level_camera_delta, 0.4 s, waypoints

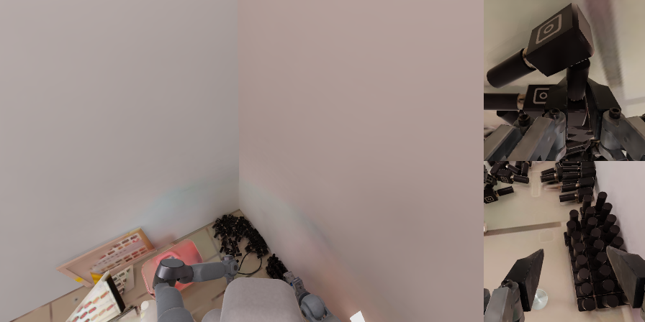R 213 1351 393, -30 73 61, 90 0 44, 59. L -85 1523 541, -7 89 45, -99 0 -15, 15. Camera 1539, 0 73 68, 100 0 0

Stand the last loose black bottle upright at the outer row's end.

R500500500500500500501 L511461500498494494485
